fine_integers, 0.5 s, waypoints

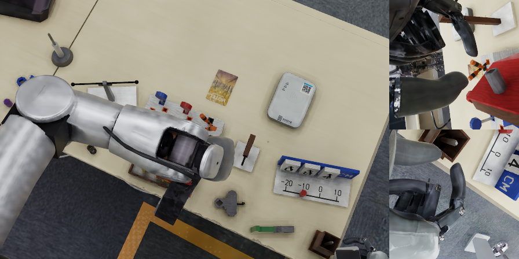R 343 -248 109, 9 76 -65, 98 4 18, 14, tips -39 152 33, -10 164 83, -19 121 31, -40 123 35, -59 115 34. L 343 107 179, 22 67 -71, -31 74 60, 27, tips 44 -120 86, 41 -153 120, 16 -111 61, -1 -116 67, -23 -112 66. Camera 140 -5 1228, 25 13 -96, 47 -88 0
34346,-24755,10873,-16451,-18576,-9437,1402,-3937,15238,3340,-1025,16388,8289,-1925,12061,3070,-3979,12337,3529,-5894,11545,3439,34305,10714,17946,-3116,26258,9873,2661,4444,-11975,8640,4050,-15256,11970,1617,-11086,6086,-129,-11572,6727,-2256,-11242,6607

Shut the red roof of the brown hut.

34349,-24753,10863,-16451,-18574,-9431,1472,-3866,15266,3339,-1008,16307,8271,-1925,12061,3070,-3979,12337,3525,-5894,11545,3439,33615,9943,17087,-3082,26251,9929,3206,4445,-11982,8618,4048,-15224,11963,1617,-11087,6086,-130,-11572,6727,-2256,-11242,6607
